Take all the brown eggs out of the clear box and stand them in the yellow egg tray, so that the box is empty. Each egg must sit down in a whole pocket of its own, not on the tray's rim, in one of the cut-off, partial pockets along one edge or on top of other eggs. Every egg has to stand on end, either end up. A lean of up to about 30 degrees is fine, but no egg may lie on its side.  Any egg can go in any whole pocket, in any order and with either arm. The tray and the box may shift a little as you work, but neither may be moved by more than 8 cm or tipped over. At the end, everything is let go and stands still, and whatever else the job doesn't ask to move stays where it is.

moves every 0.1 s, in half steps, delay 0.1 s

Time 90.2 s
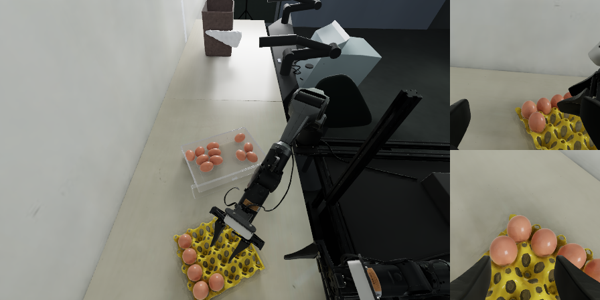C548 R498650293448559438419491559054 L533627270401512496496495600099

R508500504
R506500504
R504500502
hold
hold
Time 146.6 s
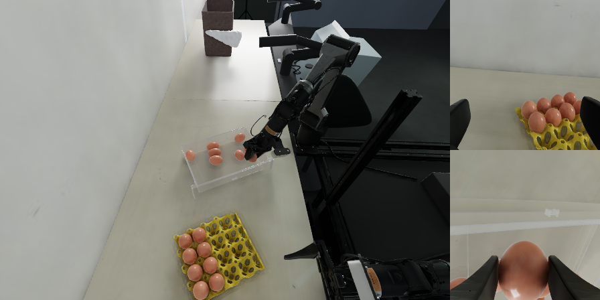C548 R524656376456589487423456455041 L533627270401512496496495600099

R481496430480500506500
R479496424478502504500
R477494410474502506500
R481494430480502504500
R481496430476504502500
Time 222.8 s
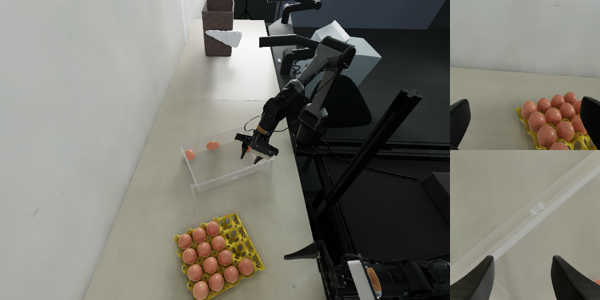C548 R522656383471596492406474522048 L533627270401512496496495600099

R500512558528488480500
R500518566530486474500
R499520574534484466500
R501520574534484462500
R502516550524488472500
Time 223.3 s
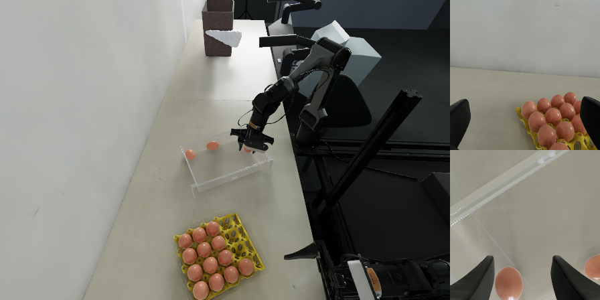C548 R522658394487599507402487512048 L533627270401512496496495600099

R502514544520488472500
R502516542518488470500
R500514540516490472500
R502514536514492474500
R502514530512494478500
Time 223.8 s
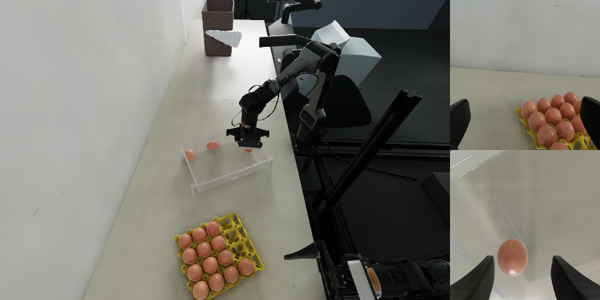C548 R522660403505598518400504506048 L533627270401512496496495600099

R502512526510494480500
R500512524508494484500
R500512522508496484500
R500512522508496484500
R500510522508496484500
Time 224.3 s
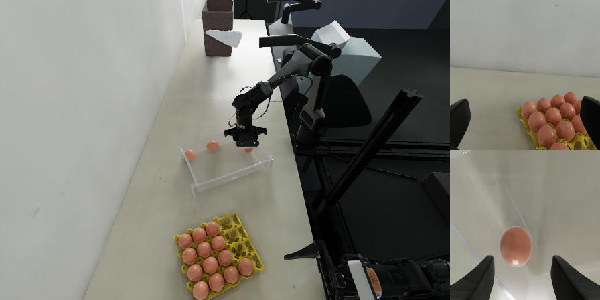C548 R522662406514597521401513505048 L533627270401512496496495600099

R500508518506496488500
R500506512504496492500
R500506508504496494500
R500506506504498496500
R500506504504498496500
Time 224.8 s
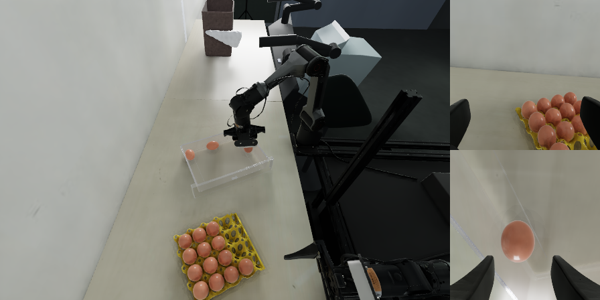C548 R522662408517596522401516505048 L533627270401512496496495600099

R500506504504498496500
R500504504
hold
hold
hold
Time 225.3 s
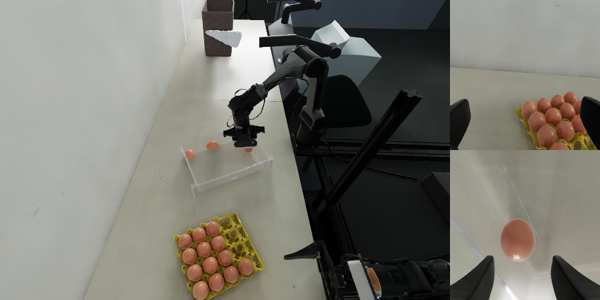C548 R522663409518595524402517504048 L533627270401512496496495600099

hold
R496488504490500502500
R490476510478502504500
R488482512476502500500
R488490506478502500500
R492500504484502498500
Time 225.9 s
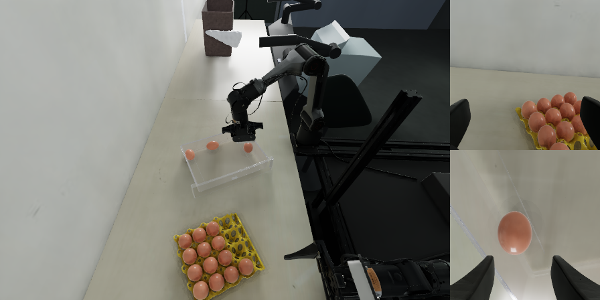C548 R521661411518597514402518502048 L533627270401512496496495600099

R494506504486504496500
R494510504486504494500
R496508500488504494500
R500504498492502496500
R502500496
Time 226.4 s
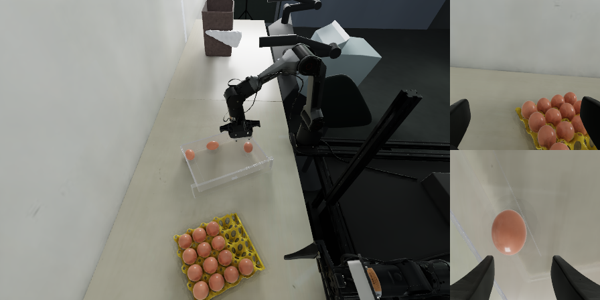C548 R519663413521597509402521502048 L533627270401512496496495600099

R504500496
R504500496
R504500496
R504498498
R504498498
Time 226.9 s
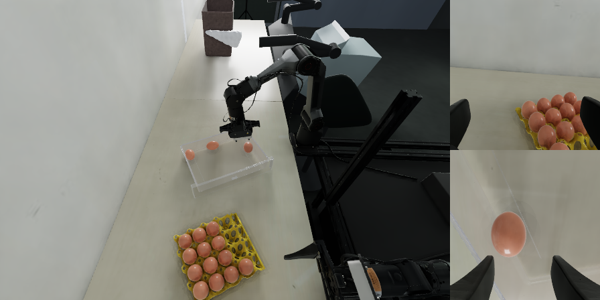C548 R519663412521597507402521502048 L533627270401512496496495600099

hold
hold
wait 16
R510512496500492500500
R518526492502484500500
R518536494502480502500
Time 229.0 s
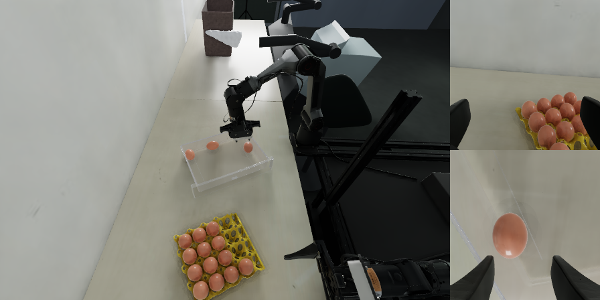C548 R523664411525596508403525499048 L533627270401512496496495600099

R504540498500480506500
R490540502500486510500
R480542502500490512500
R478544502500492510500
R478544502500494508500
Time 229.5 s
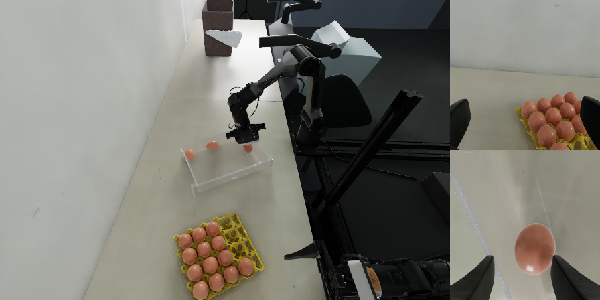C548 R527668411529595510405530494048 L533627270401512496496495600099

R476546502502496506500
R476552502502496504500
R476556502502496504500
R476560504502496506500
R476564504502496506500
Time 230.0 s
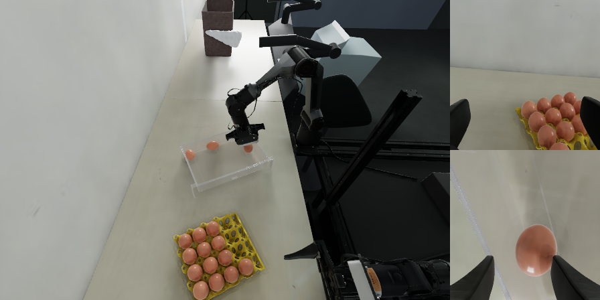C548 R527668411533594511406534494048 L533627270401512496496495600099

R474566504500498508500
R472564502500498510486
R472562502500496512486
R474568504500496510493
R472558502500498512500
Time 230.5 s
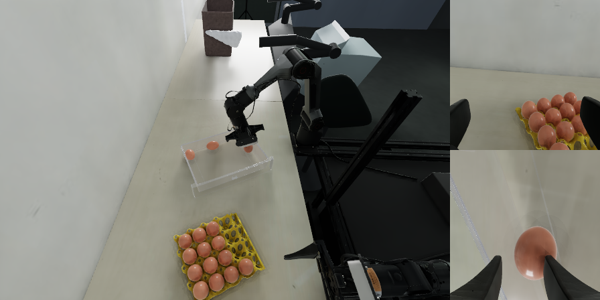C548 R526672411533594511406534493035 L533627270401512496496495600099

R476526502500498520500
R472496500498498530500
R470482496500502542500
R464468494500506552500
R458464492500508560500
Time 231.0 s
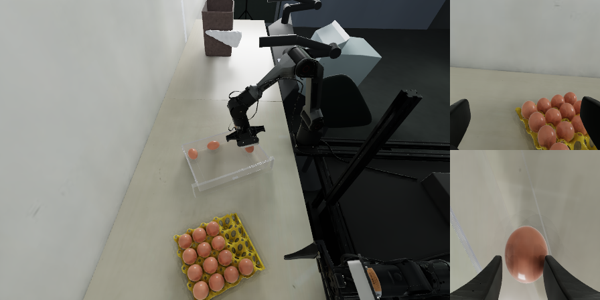C548 R527668411521597511402521496035 L533627270401512496496495600099

R454464488498508564500
R454464486494508564500
R456462484492508564500
R456460480488508564500
R458458476486508564500
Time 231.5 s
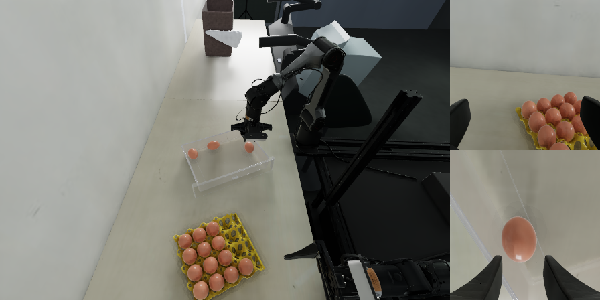C548 R527661410494599510400494502035 L533627270401512496496495600099

R456470480488506550500
R458482484490502536500
R460490486494498524500
R462492488494498522500
R464492488494498520500
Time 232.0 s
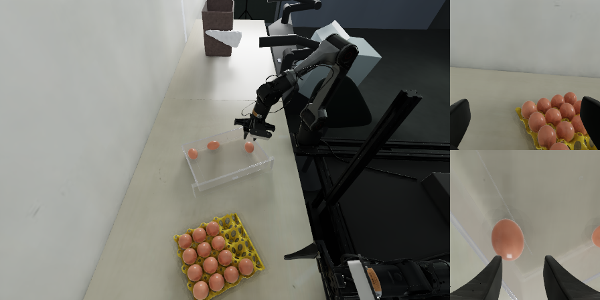C548 R526658409481598507402480505035 L533627270401512496496495600099

R464492488494498520500
R466492490496498518500
R472492492496498516500
R480494492496498510500
R488496494498498506500
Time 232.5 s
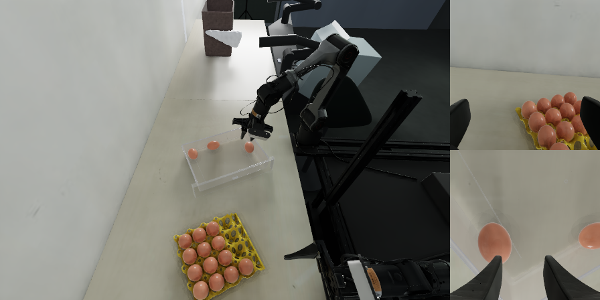C548 R522657408473596505404473505035 L533627270401512496496495600099

R496498498
R498500498
hold
hold
hold
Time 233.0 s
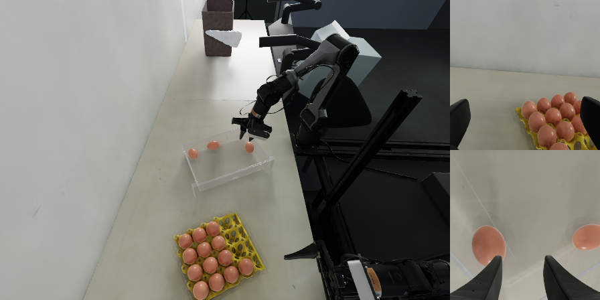C548 R521657408472596505404472505035 L533627270401512496496495600099

R502504502506494490515
R506508506512488478515
R508512508516484470507
R510516510518482464500
R512516508516480462500
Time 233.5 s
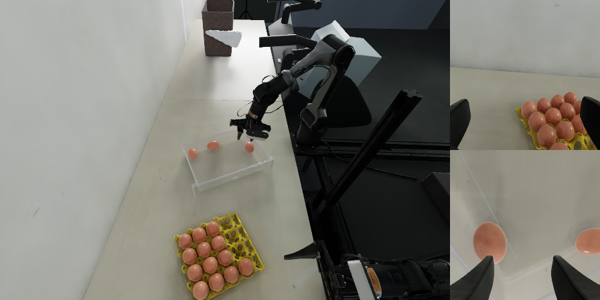C548 R521659408484598510401485495049 L533627270401512496496495600099

R510516506516480462500
R510514506514480462500
R512514504514482460500
R512514506514482460500
R514516504512482458500
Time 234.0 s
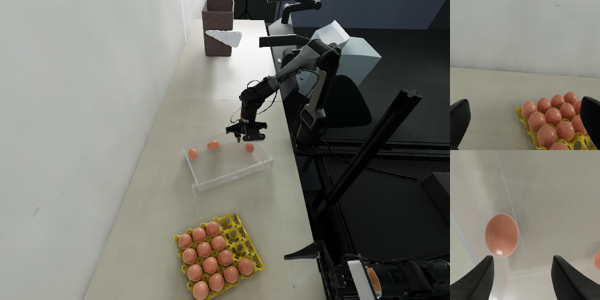C548 R521661409506598518402509482049 L533627270401512496496495600099

R512510504508488470500
R510506504504494482500
R508502502502498490500
R508502500502500492500
R508502500502500492500
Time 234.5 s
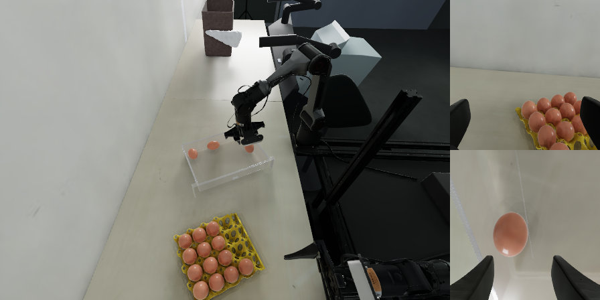C548 R522662409513597521404518478049 L533627270401512496496495600099

R508502502502500492500
R506502500
hold
hold
hold
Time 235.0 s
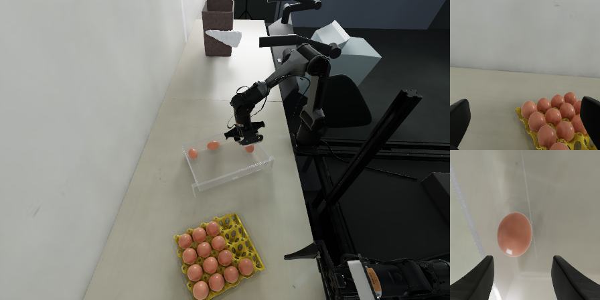C548 R523662410516596522405521478049 L533627270401512496496495600099

hold
R502516502498498506500
R506530506496496514500
R510540508496496516500
R508536508496496518500
R506528508498498512500
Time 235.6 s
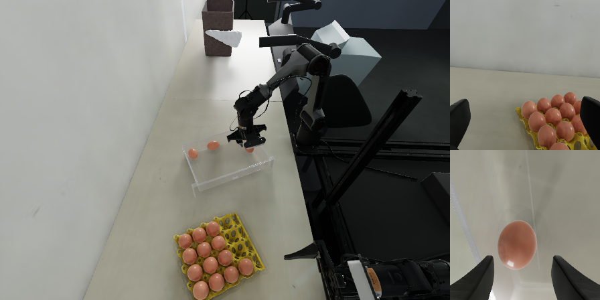C548 R526669410511597520405516475049 L533627270401512496496495600099

R506524510498500508500
R502522508500502502500
R500524508502502500500
R498526508504502496500
R496526508504504496500
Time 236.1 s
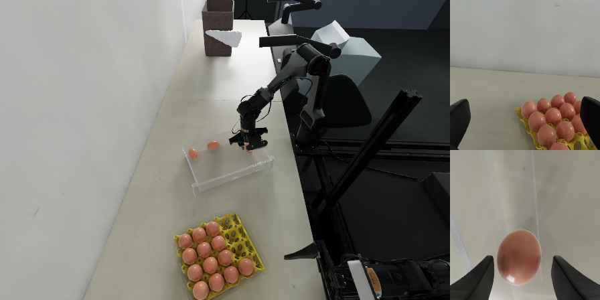C548 R527673411512597520405517474049 L533627270401512496496495600099

R496522508
R494520508502504498500
R492518508
R492518508502504498500
R492512506502502500485
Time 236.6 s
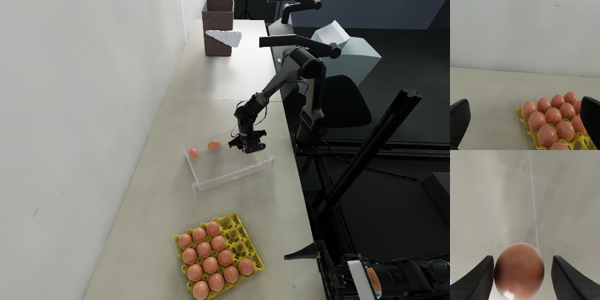C548 R527677411516596521405521476049 L533627270401512496496495600099

R492506504502502502485
R492502504500502504493
R492500504500502504493
R490482502498502512493
R486464498496504522490
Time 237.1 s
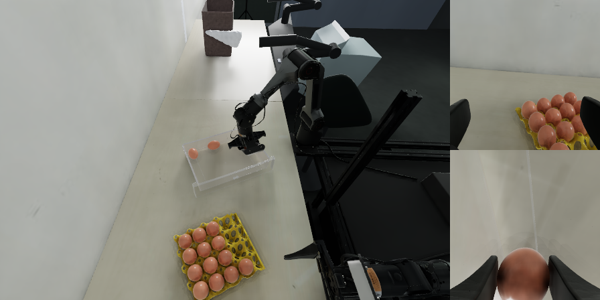C548 R526676411515597521405520476042 L533627270401512496496495600099

R484450496494506534490
R486444494492510542490
R490448492490510546504
R488450490488512546500
R488452490484512546490
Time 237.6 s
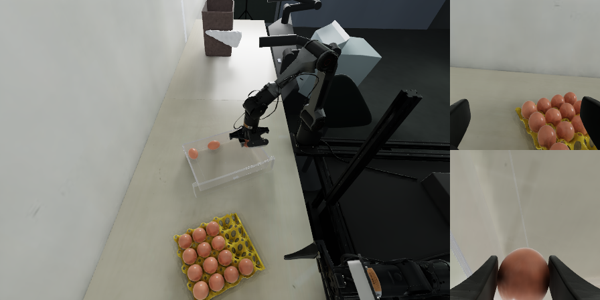C548 R525667410493598516402496481042 L533627270401512496496495600099

R488452488482512546490
R488452486480512546504
R490452484480512546500
R490466488486508532490
R492480492492504520490
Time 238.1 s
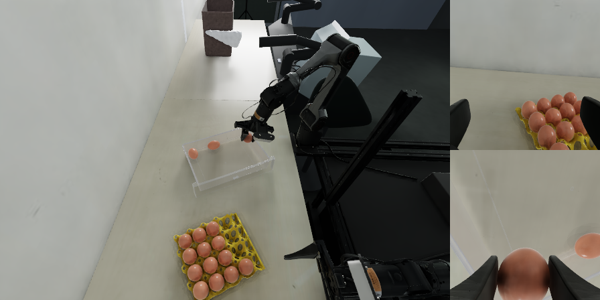C548 R523658408467594507406468491042 L533627270401512496496495600099

R494490496496502510504
R496494496496500506500
R496494498498500506490
R496494496498500506490
R498496496498500506504
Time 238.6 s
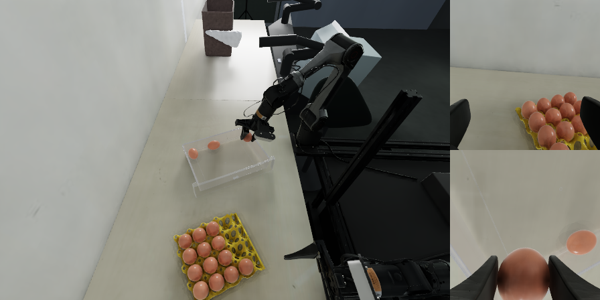C548 R523658408464593506407465492042 L533627270401512496496495600099

hold
R498498500500500502490
hold
R500500500500500500504
R496496470494492506500
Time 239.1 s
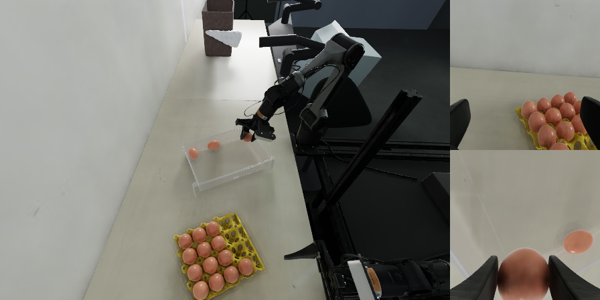C548 R523657408463593505407464492042 L533627270401512496496495600099

R492494440490486510490
R492494440490486510490
R492494434486488512504
R491496426484488512500
R491496414480488512490
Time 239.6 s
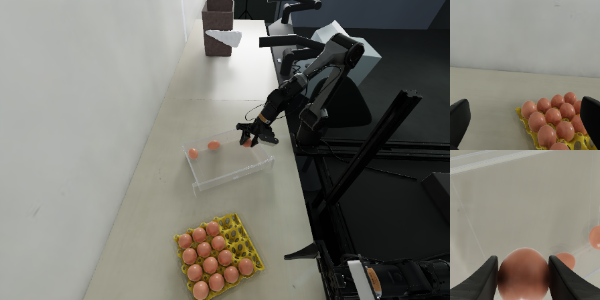C548 R521656395456589494412455487042 L533627270401512496496495600099

R492498438486492508490
R492502438484492506504
R491502428482492506500
R487500414478492508490
R488498434482496506490
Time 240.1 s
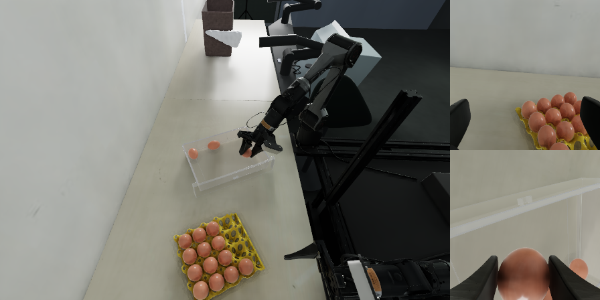C548 R520655379451584478416447487042 L533627270401512496496495600099

R487496430478496504504
R485496422476496504500
R485494410472496504490
R487494432478496504490
R487494430476500502504
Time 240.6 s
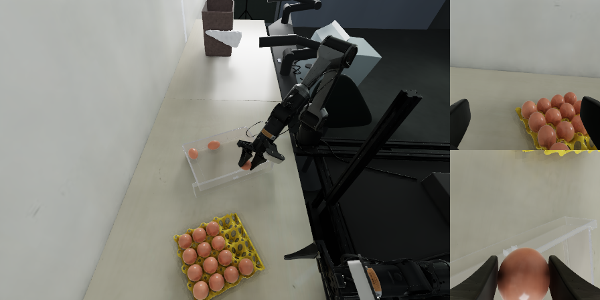C548 R518655365449578464418443492042 L533627270401512496496495600099

R485496422472500502500
R485496408468498502490
R486496434476498502490
R484494434474500500504
R485494426472500498500
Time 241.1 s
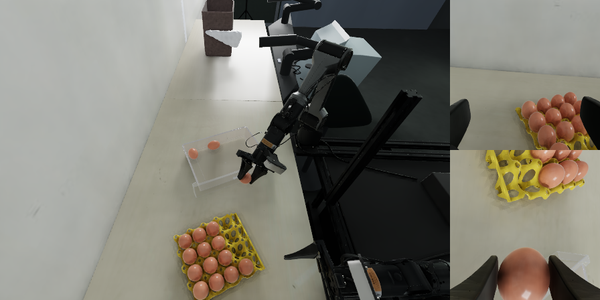C548 R517654352448571453419442501042 L533627270401512496496495600099

R485494418468500498490
R487494410464498500490
R485494408462500498504
R485494422466502498500
R485494420462504494490
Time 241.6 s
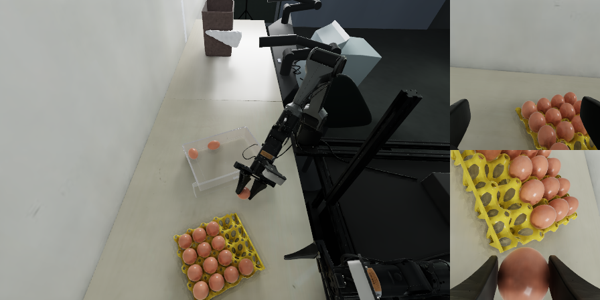C548 R515654334450559436418445513042 L533627270401512496496495600099

R485496416458504492490
R486496436466504494504
R486496436464504492500
R487500430460502488490
R485504422454500484490
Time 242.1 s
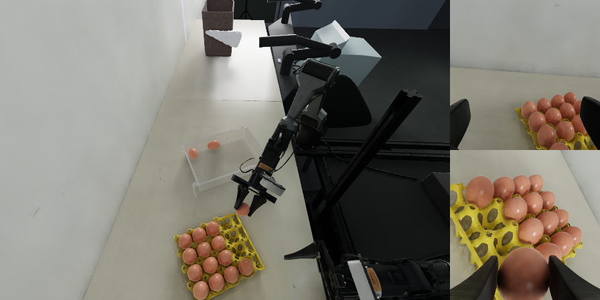C548 R513656320452545424415456528042 L533627270401512496496495600099

R487504422452498482504
R491506428454496482500
R493510432454496480490
R492514438458494480490
R492518448462494482504
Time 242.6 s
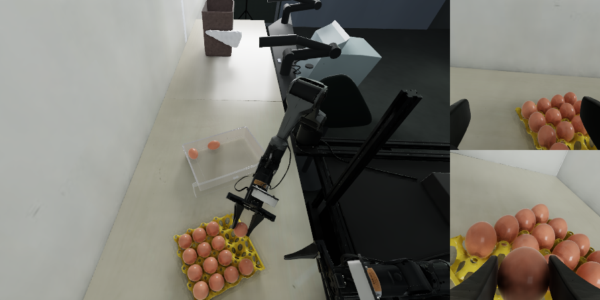C548 R511659306459527413409479536042 L533627270401512496496495600099

R494514460470494486500
R496514470478496490490
R494514478486498494490
R494514482490498496504
R496514484492498498500
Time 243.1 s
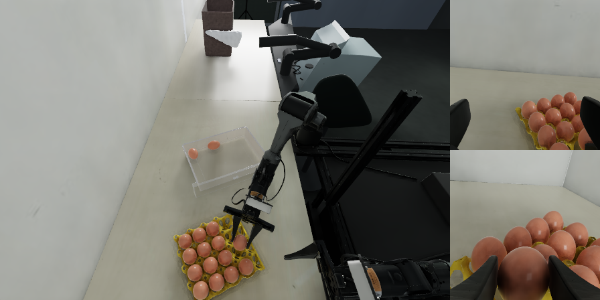C548 R511663301462519409407490536042 L533627270401512496496495600099

R496512486494498498490
R496512490
R496512492498498500504
R498512492
R498506494498500502490
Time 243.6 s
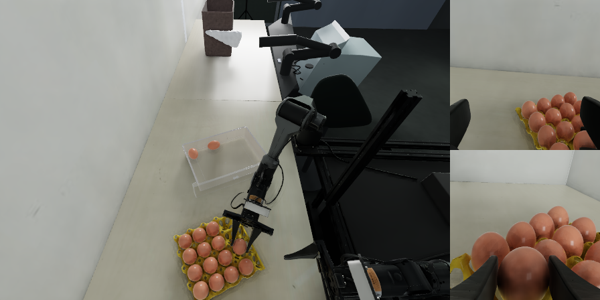C548 R511666300464519409407492535042 L533627270401512496496495600099

R496502496
R496500496498500502504
R496498496
R496498496498500502490
R494500498
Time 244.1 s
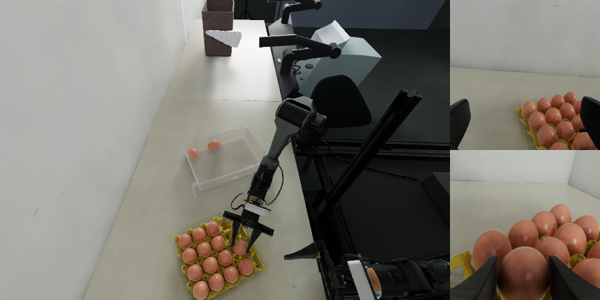C548 R511666300464519409407492535041 L533627270401512496496495600099

R496500498498500502504
hold
R498498500500500500490
hold
R500500500500500500504
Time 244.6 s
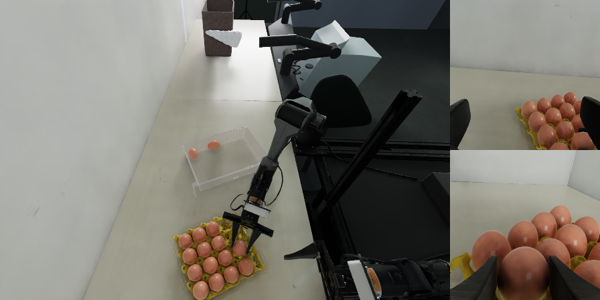C548 R511666299464518408407492535041 L533627270401512496496495600099

R500500500500500500514
R500498500500500500511
R500496500500500500505
hold
R502478506504502500500
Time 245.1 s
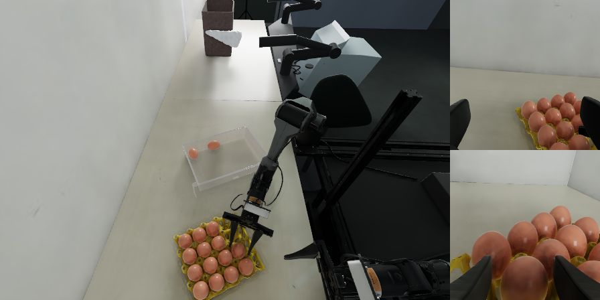C548 R511666299464518408407492535052 L533627270401512496496495600099

R502460514506506502500
R506448530518512498500
R508448542528516494500
R508458554536520490500
R508464560538520488500
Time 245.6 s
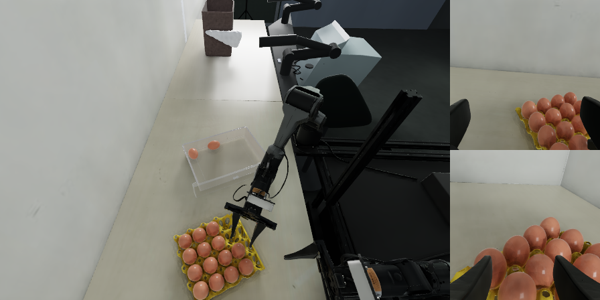C548 R511655304458527413409488540052 L533627270401512496496495600099

R510472564540520484500
R512476566538520482500
R510492550528514486500
R508506532516508490500
R506514518510504494500
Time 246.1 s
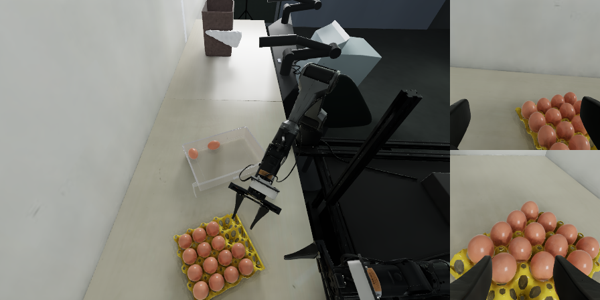C548 R512648313452546425413486547052 L533627270401512496496495600099

R506514512506504496500
R506510510504502496500
R506508510
R504506508
R502502504
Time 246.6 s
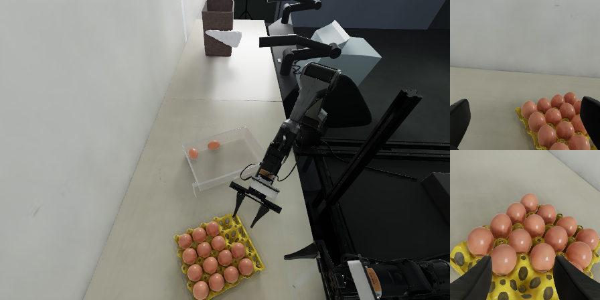C548 R513649314452548426413486547052 L533627270401512496496495600099

hold
hold
hold
R492504530506506498500
R484508558512512496500
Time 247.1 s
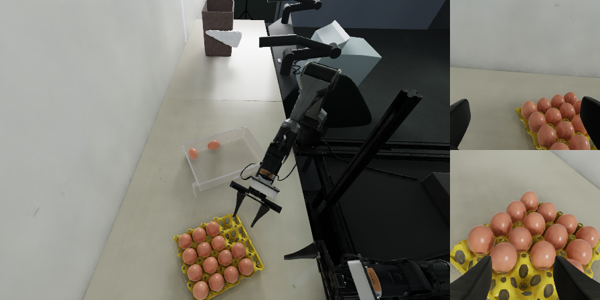C548 R513649315452549427413487548052 L533627270401512496496495600099

R482508558512512496500
R476508566516514494500
R471508574518516492500
R469510586520518492500
R478510564514514494500
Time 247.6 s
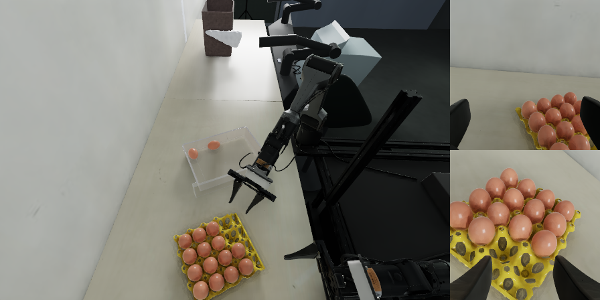C548 R509651331448560439418485556052 L533627270401512496496495600099

R480510564514514494500
R477510570516516492500
R471510584520518490500
R480510564514514492500
R480510566514514492500
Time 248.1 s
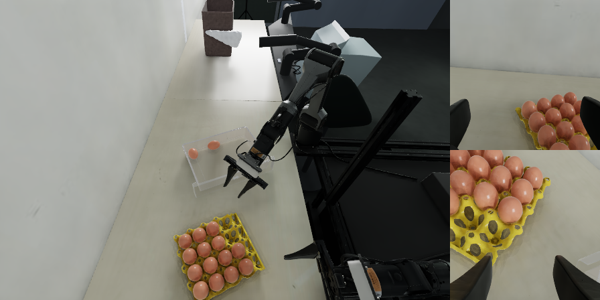C548 R505652344445568452424483562052 L533627270401512496496495600099

R477512572516516490500
R473512584520520488500
R473512590522522486500
R471508588520522484500
R471502580518522486500
